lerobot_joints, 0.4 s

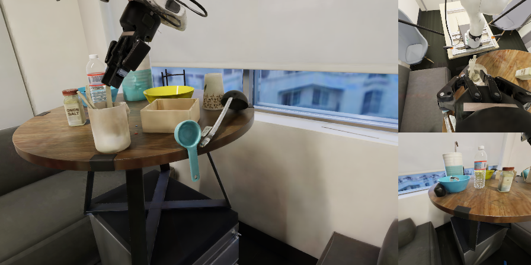R joints -34 4 14 -101 -5 69 -5, 376 -165 154, -58 15 -80, 24 97 0, 40. Camera 62 -610 226, 76 55 -36, 57 -82 -5
{"j1.pos": -34.3, "j2.pos": 4.3, "j3.pos": 14.2, "j4.pos": -101.2, "j5.pos": -5.0, "j6.pos": 69.1, "j7.pos": -5.1, "grip.pos": 45}

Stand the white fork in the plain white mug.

{"j1.pos": -33.5, "j2.pos": 11.4, "j3.pos": 15.5, "j4.pos": -79.6, "j5.pos": -6.5, "j6.pos": 53.2, "j7.pos": -4.1, "grip.pos": 100}
